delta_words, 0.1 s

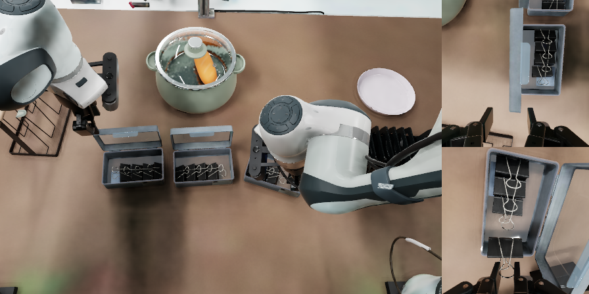R 236 762 321, 35 93 13, 10 -17 98, 20. L -275 683 407, 0 100 3, 12 3 -99, 48. Camera 863, 4 89 45, 100 -4 0

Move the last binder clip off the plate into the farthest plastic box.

R left 5 down 13 away 3 tipaway 0 close 20 L right 0 tipaway 0 open 1
